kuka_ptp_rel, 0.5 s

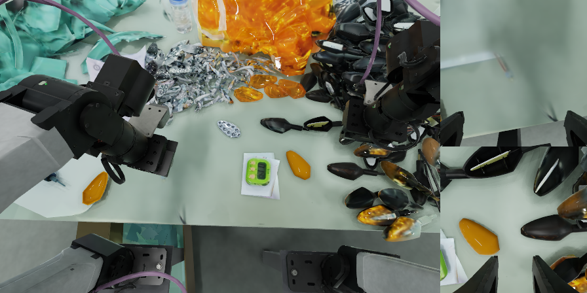R joints -7 84 63 -60 1 6, 278 -268 143, 15 -4 -99, -22 -97 0, 26. L joints -18 71 53 -63 -1 -5, 212 166 142, 16 -3 -99, -22 -98 -1, 79. Camera 53 5 567, 41 3 -91, 4 -100 -2

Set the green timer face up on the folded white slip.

R: GRIP(25.6)
L: PTP_REL {A1 0.10, A2 0.05, A3 0.06, A4 -0.06, A5 0.02, A6 0.06}
L: GRIP(79.4)
